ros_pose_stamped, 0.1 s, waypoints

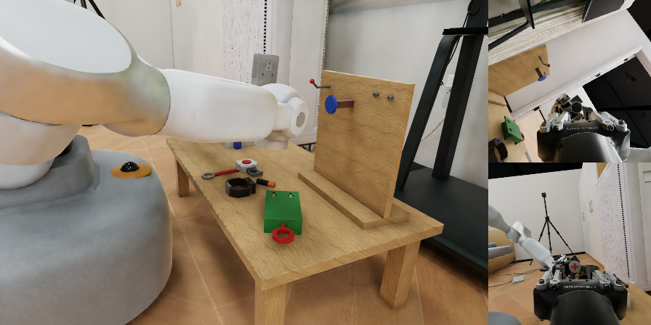R 428 6 452, 5 100 3, 99 -4 -13, 41. L 426 31 450, 21 -93 30, -47 17 86, 23. Camera 162 -740 559, 37 85 -36, 92 -40 0
right_pose: {position: {x: 0.4280, y: 0.0062, z: 0.4523}, orientation: {x: -0.536, y: -0.447, z: -0.485, w: 0.527}}
right_gripper: {position: 0.0411}
left_pose: {position: {x: 0.4260, y: 0.0305, z: 0.4495}, orientation: {x: 0.588, y: -0.063, z: 0.260, w: 0.764}}
left_gripper: {position: 0.0230}

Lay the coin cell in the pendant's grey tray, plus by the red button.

right_pose: {position: {x: 0.4280, y: 0.0100, z: 0.4535}, orientation: {x: -0.534, y: -0.448, z: -0.485, w: 0.528}}
right_gripper: {position: 0.0175}
left_pose: {position: {x: 0.4260, y: 0.0305, z: 0.4495}, orientation: {x: 0.587, y: -0.066, z: 0.260, w: 0.764}}
left_gripper: {position: 0.0167}
